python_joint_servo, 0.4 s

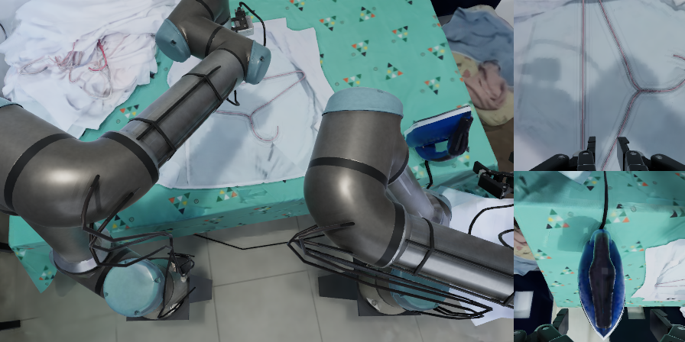R joints -19 -126 133 -60 -48 -136, 263 -498 247, 77 21 -60, -24 97 3, 88. L joints 60 -75 96 -112 -90 -134, 566 130 163, 0 0 -100, -97 -24 0, 26. Camera -12 46 1013, 32 -1 -95, -2 -100 0
right.servo_j([-0.324, -2.199, 2.313, -1.040, -0.844, -2.376])
right.gripper.move(0.088)
left.servo_j([1.045, -1.303, 1.684, -1.952, -1.572, -2.332])
left.gripper.move(0.026)

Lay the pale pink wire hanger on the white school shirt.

left.servo_j([1.054, -1.358, 1.699, -1.913, -1.572, -2.324])
